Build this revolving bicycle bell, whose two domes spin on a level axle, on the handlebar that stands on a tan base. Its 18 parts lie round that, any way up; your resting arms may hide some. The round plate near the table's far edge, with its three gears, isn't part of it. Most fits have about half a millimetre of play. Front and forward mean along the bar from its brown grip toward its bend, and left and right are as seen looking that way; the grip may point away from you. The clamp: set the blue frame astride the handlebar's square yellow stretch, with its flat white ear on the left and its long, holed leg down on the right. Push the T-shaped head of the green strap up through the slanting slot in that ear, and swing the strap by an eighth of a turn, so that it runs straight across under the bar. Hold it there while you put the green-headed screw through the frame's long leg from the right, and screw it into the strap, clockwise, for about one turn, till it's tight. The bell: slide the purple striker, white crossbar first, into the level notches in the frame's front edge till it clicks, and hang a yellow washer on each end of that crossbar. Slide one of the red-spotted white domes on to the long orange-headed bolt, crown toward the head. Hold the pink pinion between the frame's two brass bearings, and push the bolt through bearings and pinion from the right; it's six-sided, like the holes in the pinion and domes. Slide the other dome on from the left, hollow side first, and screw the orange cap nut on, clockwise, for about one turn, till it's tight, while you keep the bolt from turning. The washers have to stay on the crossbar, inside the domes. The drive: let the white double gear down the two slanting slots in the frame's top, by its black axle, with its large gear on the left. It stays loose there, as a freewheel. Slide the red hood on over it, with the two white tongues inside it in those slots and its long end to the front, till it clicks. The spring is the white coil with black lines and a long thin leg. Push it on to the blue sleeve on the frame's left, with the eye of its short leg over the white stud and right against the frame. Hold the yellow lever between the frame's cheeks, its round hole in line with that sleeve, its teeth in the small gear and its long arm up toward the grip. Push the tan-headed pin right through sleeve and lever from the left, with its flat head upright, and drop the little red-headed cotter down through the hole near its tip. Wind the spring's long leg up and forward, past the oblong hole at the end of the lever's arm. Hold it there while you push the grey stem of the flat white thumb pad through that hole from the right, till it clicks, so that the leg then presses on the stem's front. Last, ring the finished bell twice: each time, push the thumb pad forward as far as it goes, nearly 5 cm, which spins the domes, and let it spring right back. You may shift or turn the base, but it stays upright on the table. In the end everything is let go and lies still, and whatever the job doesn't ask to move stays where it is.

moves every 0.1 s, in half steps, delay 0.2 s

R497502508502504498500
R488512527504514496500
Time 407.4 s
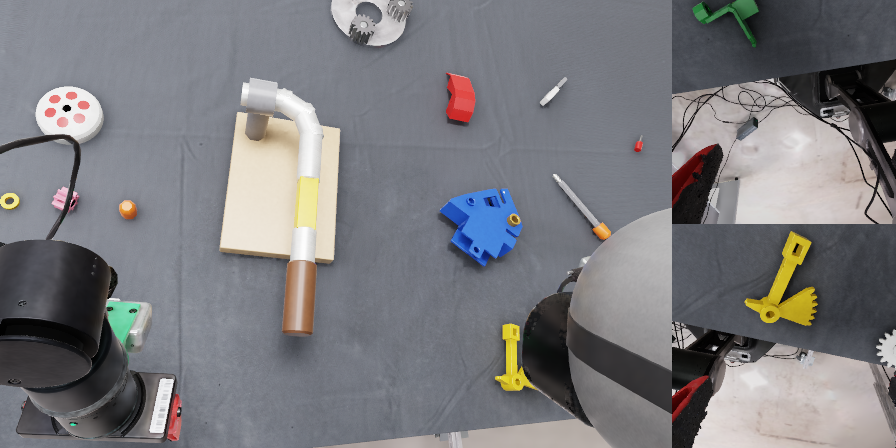C566 R613639264499597478596508528091 L481634243508595470599490495091

R478522557508528495500
R466532580513540491500
R457540593515548489500
R449544598517552491500
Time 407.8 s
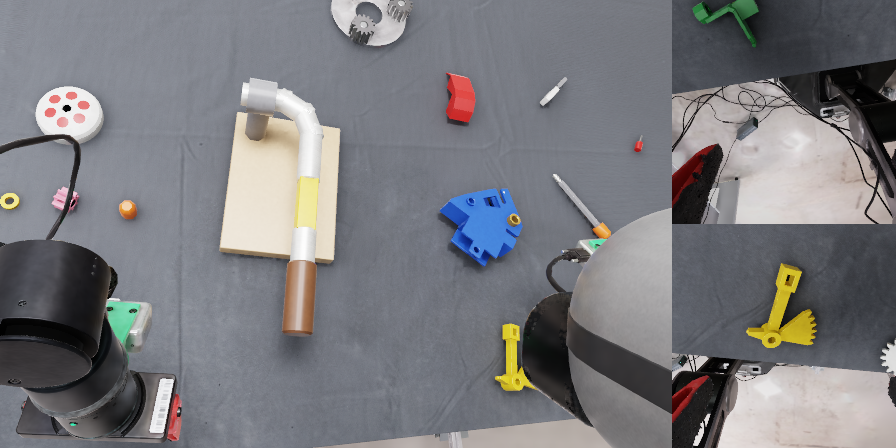C566 R610642274499599483600502506091 L481634243508595470599490495091

R444546600519554491500
R445544596517552493500
R443540586516548495500
R450534573514540497500
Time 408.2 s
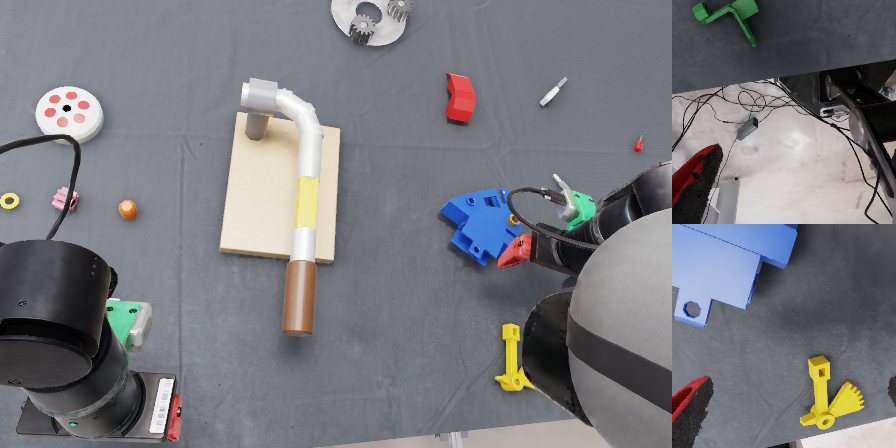C566 R602651295501600496593498464091 L481634243508595470599490495091

R460526553510530497500
R474516530506518498500
R483508511
R492504501
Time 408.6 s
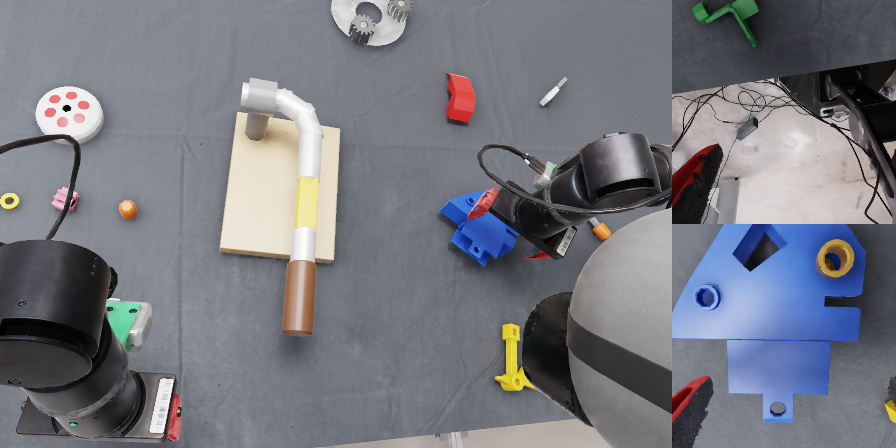C566 R595656307503600504582500442091 L481634243508595470599490495091

R496502500
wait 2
R496512502500498500490
R494520502500498500490
R494522498498498500494
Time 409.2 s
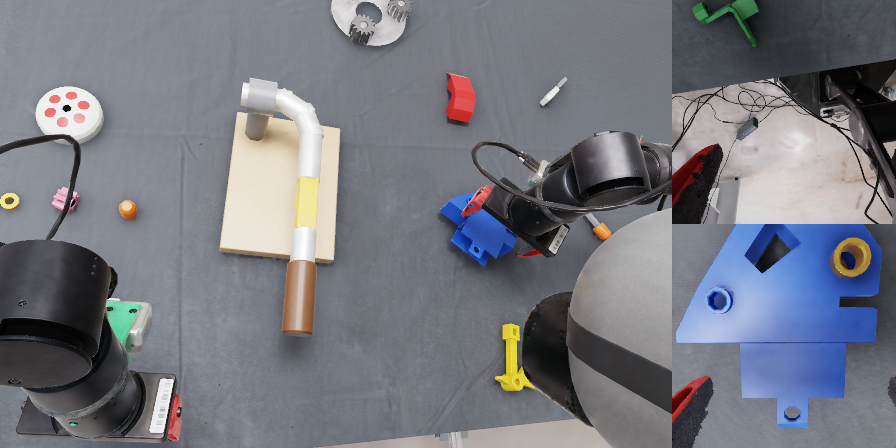C566 R594657307503600504581500442087 L481634243508595470599490495091

R494522498
R496522500
R498520498
R498516498
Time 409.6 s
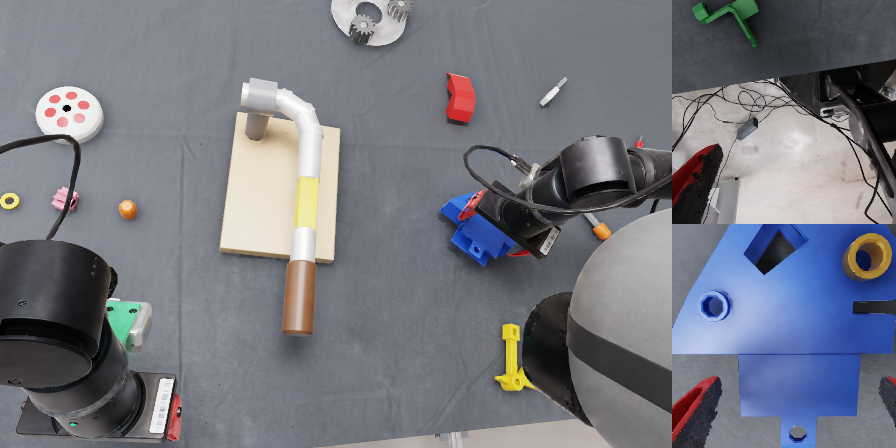C566 R594661307503600504582499442082 L481634243508595470599490495091

R498516498
R498514500
R498514500
R496512500
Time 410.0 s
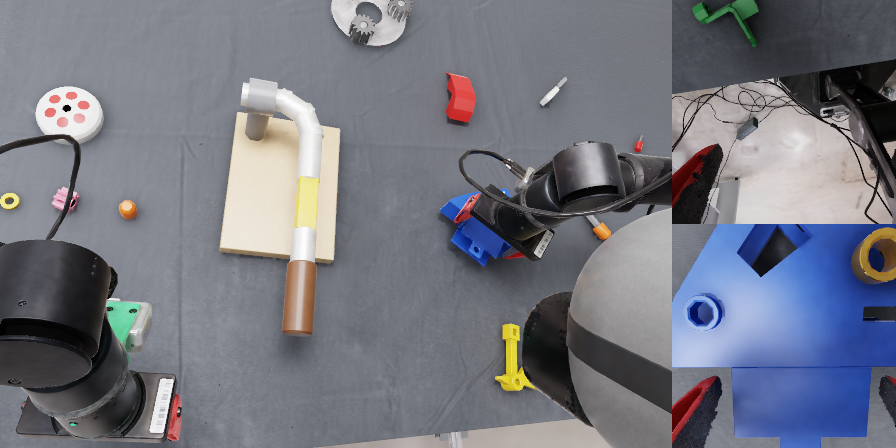C566 R594664307503600504582499442082 L481634243508595470599490495091

R496510500
R498510498
R498508500
R498508500
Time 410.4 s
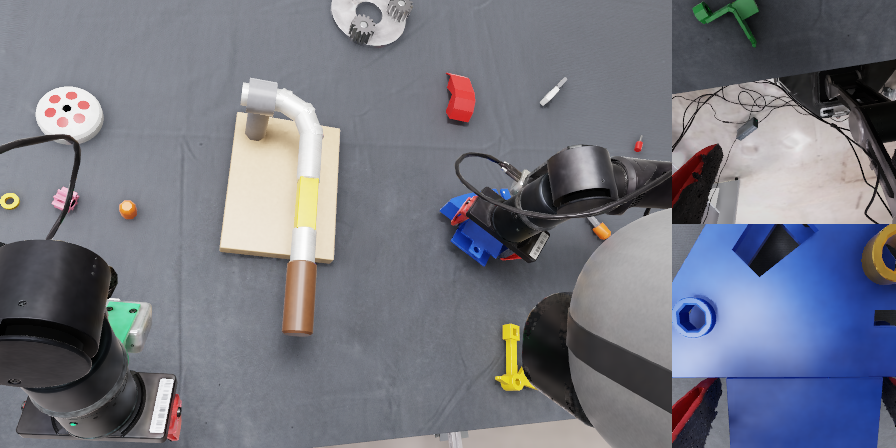C566 R594666307503600504582499442082 L481634243508595470599490495091

R498506500
R498506500
R498506500
R498506500
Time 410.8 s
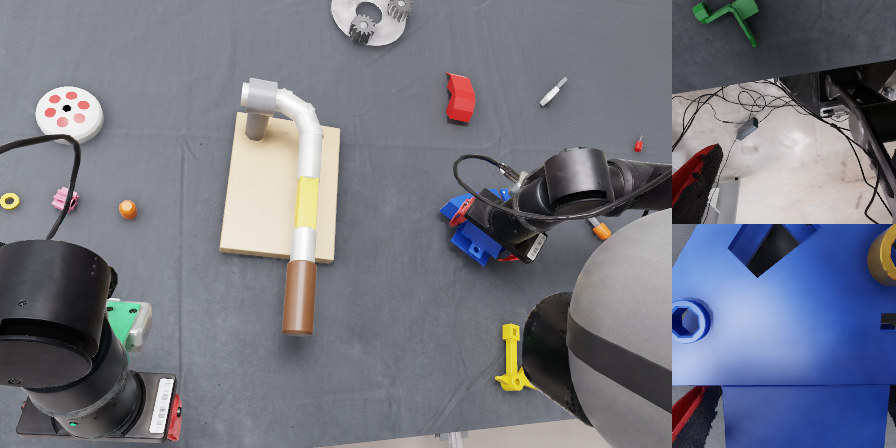C566 R594667307503600503582499442082 L481634243508595470599490495091

R498506500
R498506500
R498506500
R498506500
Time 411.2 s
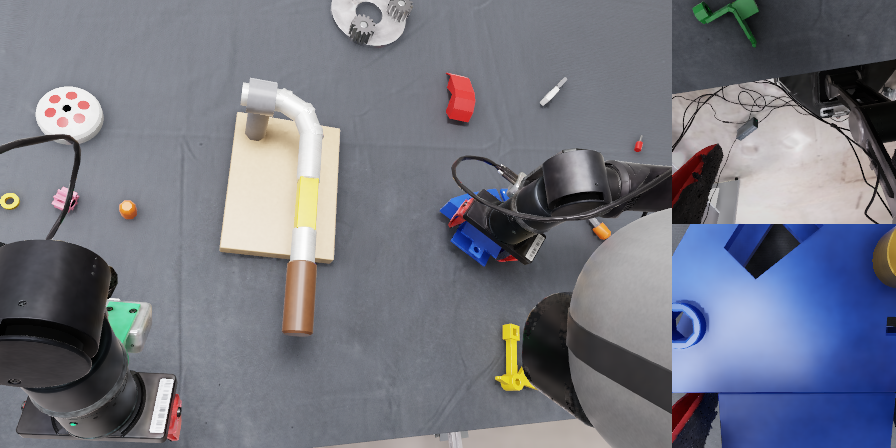C566 R594668307503600504582499442082 L481634243508595470599490495091

R498506500
R498506500
R498506500
R498504500
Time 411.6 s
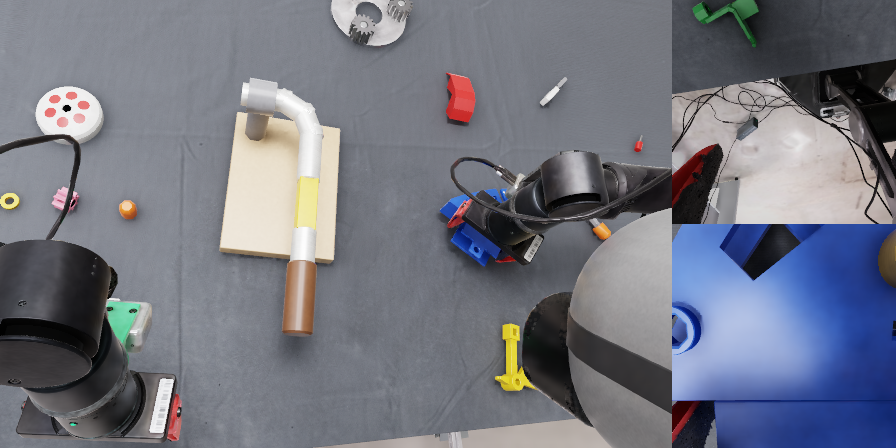C566 R594669307503600504582499442082 L481634243508595470599490495091

hold
hold
hold
hold
hold
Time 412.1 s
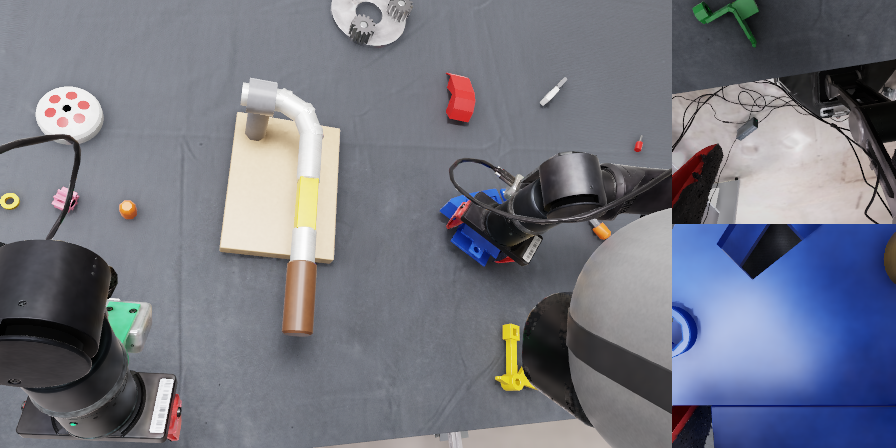C566 R594669307503600504582499442082 L481634243508595470599490495091

hold
R500502500500502500460
R500500500500502500460
R500500500500500502460
R500500500500500502460
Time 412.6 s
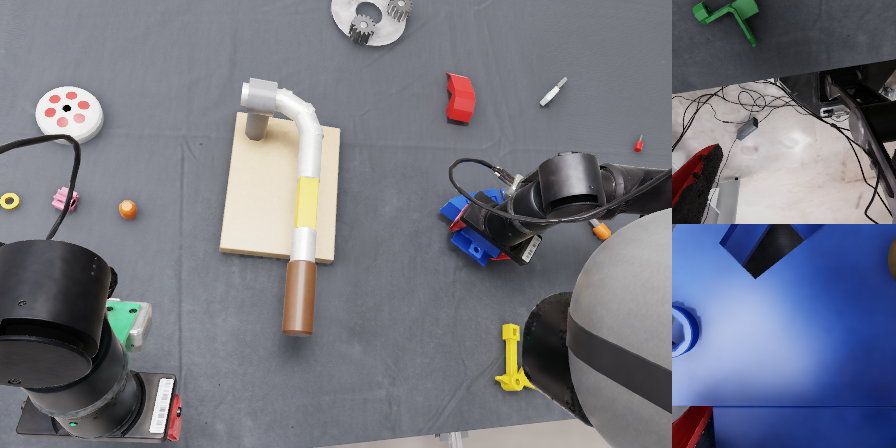C566 R594670307503600504582499443064 L481634243508595470599490495091

R500500500500500500460
R500500500500500500460
hold
hold
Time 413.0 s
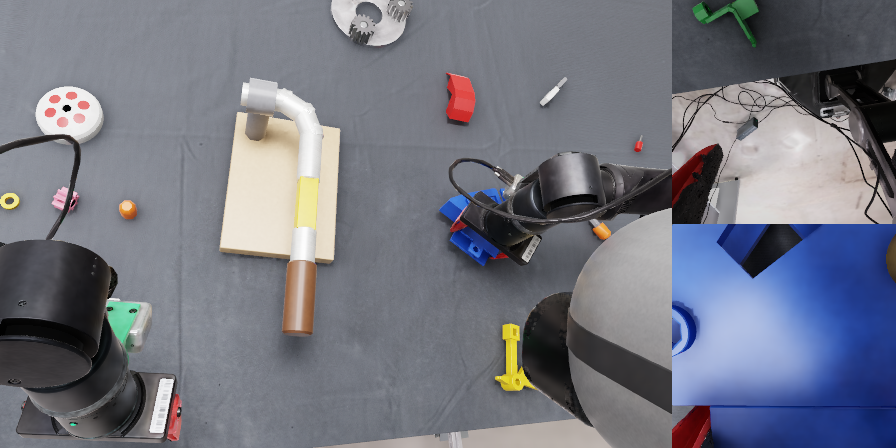C566 R593670307503600504582500443064 L481634243508595470599490495091

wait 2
R500488500
R502476500
R502468500
R504470506
R507468509
R508466507
R506466506
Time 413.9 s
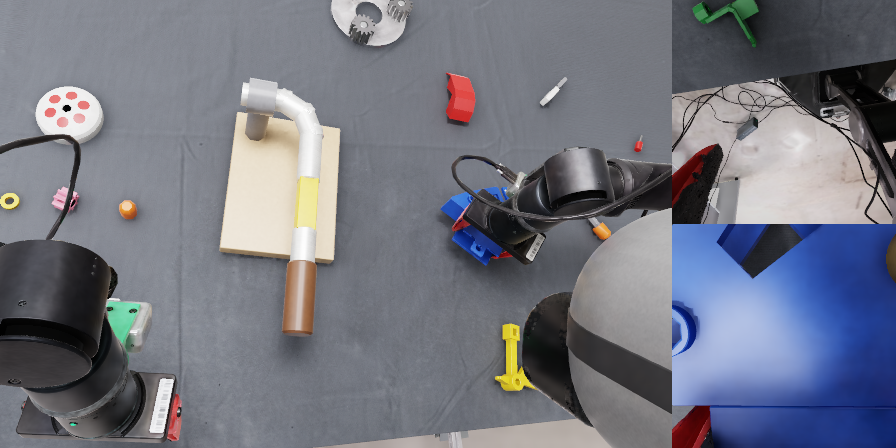C566 R593665306502600503582500443064 L481634243508595470599490495091

R506476506
R506486506
R508492505
R508494505
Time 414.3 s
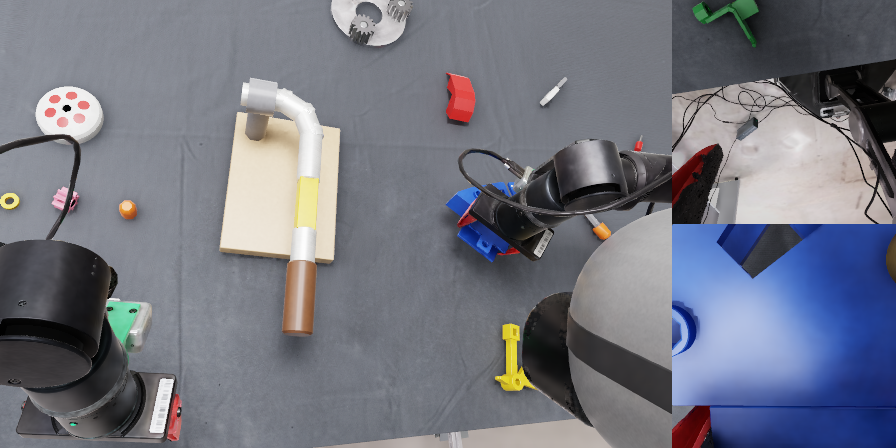C566 R593662307502600503582500443064 L481634243508595470599490495091

R506494502
R506494502
R504494502
R502496502
hold
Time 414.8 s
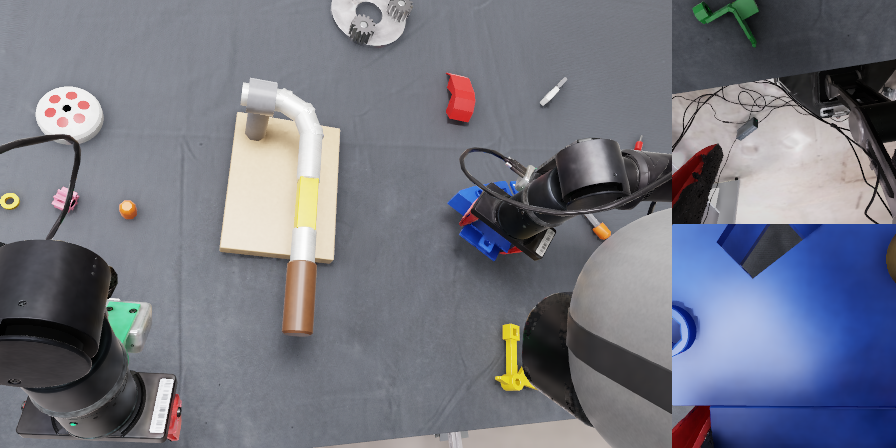C566 R593661307503600503582500443064 L481634243508595470599490495091

hold
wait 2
R494502498502496502490
R480504495505484508490
R461506487511468517490
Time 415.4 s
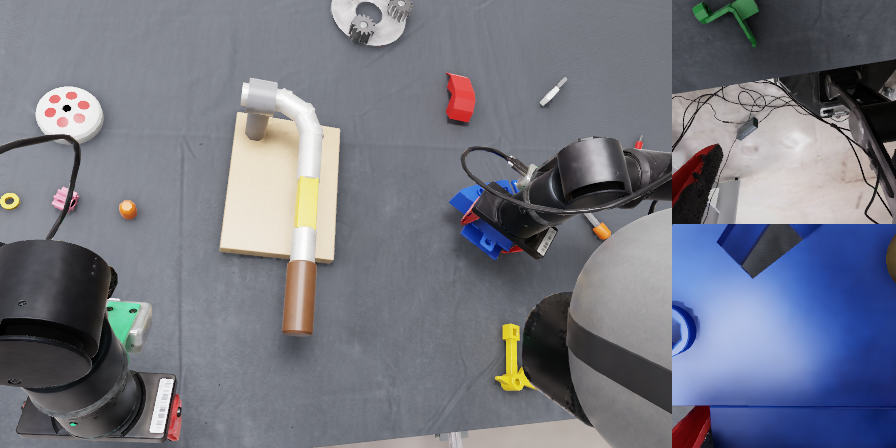C566 R593661307503600504582500443064 L481634243508595470599490495091

R440504475518452523490
R423498460524440530490
R410488447530430534490
R401472432535424539490
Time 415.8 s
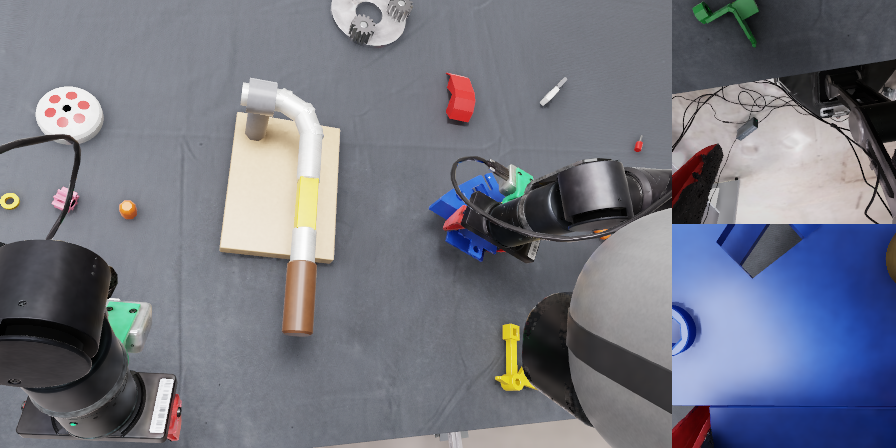C566 R582660304484598515594519474064 L481634243508595470599490495091

R398454420539422543490
R399434408545422545490
R409418401549426546490
R419404396551432546490
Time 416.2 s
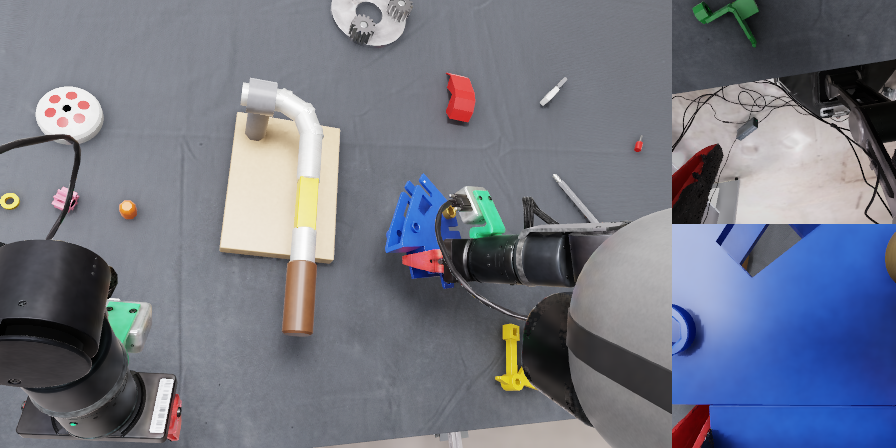C566 R561650291447581523582544536064 L481634243508595470599490495091

R435398399549442546490
R453398408545452543490
R468410421537464537490
R480428440528476528490
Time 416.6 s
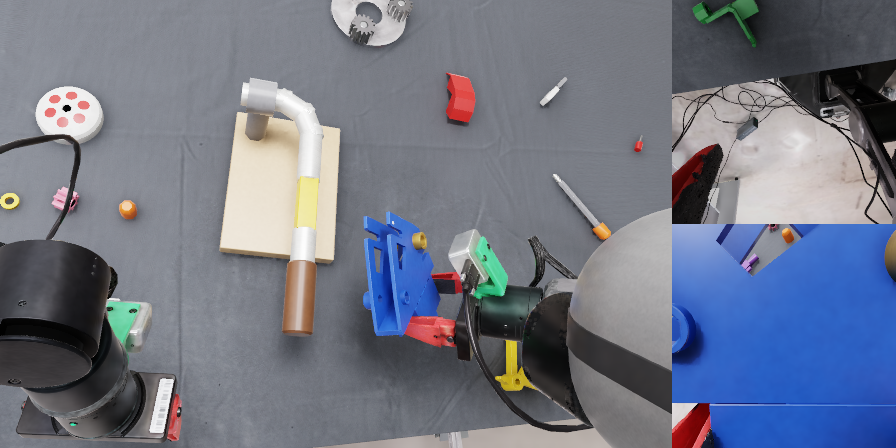C566 R548630272416552518543540581064 L481634243508595470599490495091

R489454461517484517490
R494478479507492509490
R496492494504498504490
R496494496
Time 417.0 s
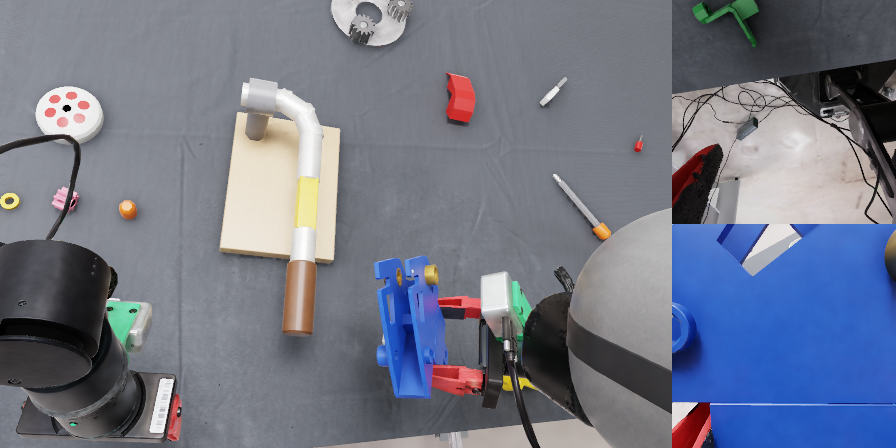C566 R545621265409540514529534590064 L481634243508595470599490495091

R496494494
R496494494
R496492494
R496494496
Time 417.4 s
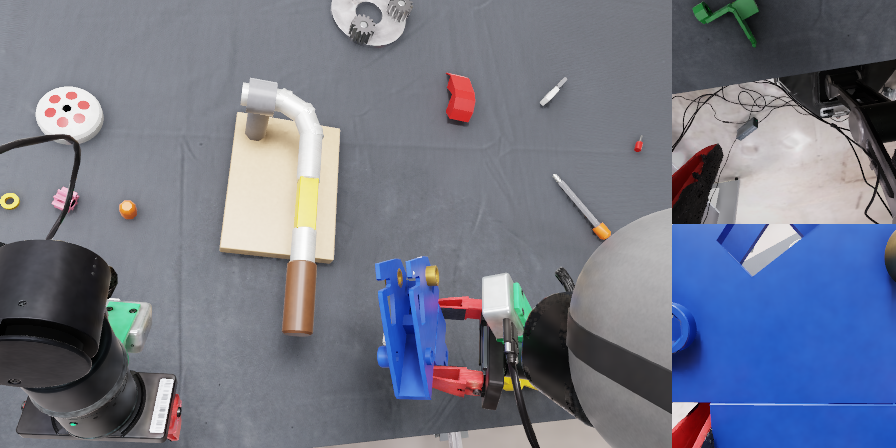C566 R545621265409539515529533590064 L481634243508595470599490495091

R498496498
hold
hold
hold
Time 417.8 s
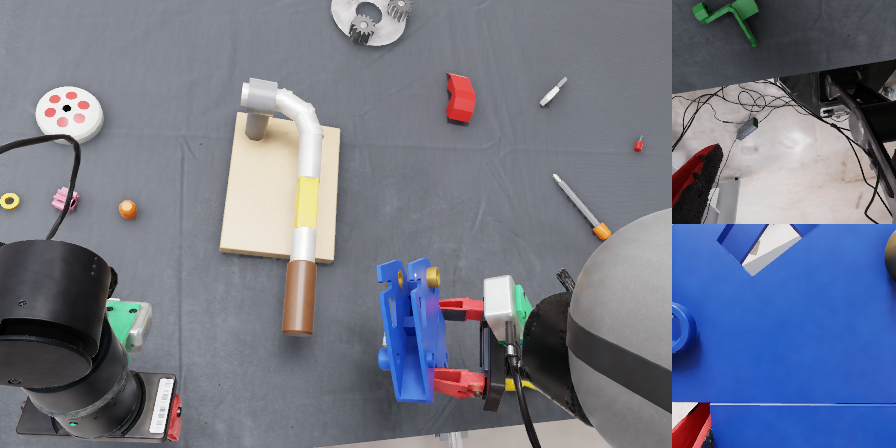C566 R545620264409538514528533590064 L481634243508595470599490495091

hold
L500488500
L500476500
L500468500
L500468500
L500468500
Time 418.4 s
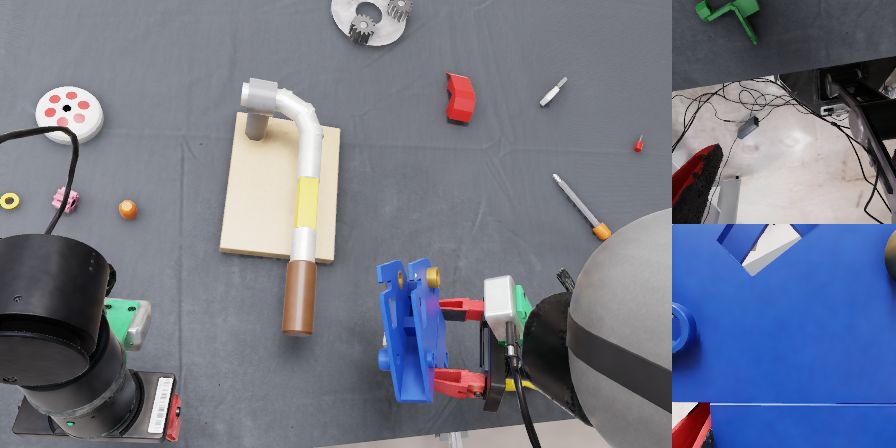C566 R545620264409538514528533590064 L481631243508595470599490495091

L502478500
L502478500
L502472498
L500468500
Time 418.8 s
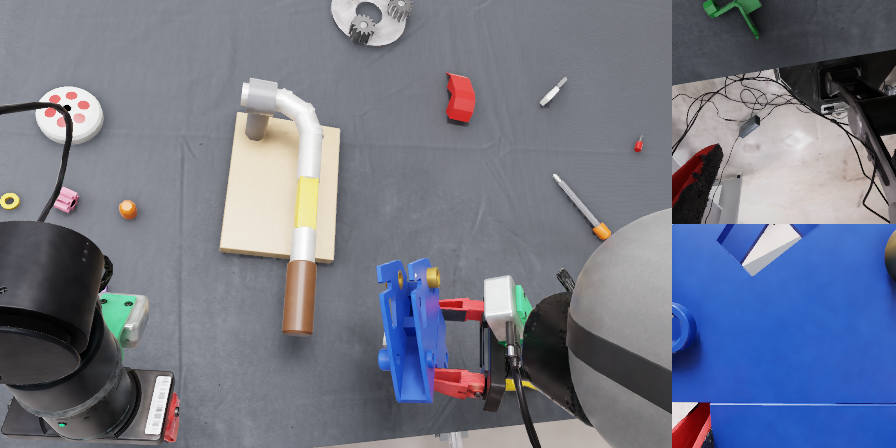C566 R545620264409538514528533590064 L481626243507595470599490494091

L500468502
L502468500
L502468500
L500474500
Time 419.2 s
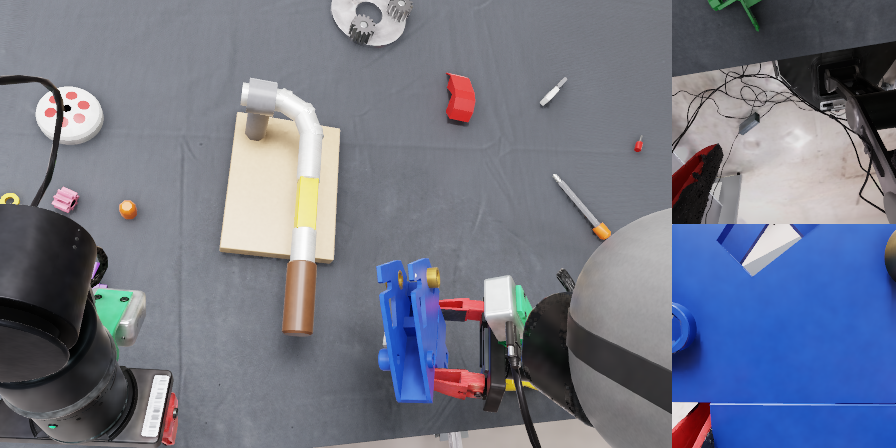C566 R545620264409538514528533590064 L481620243507595470599491495091

L500476502
L502472500
L502468502
L502468502
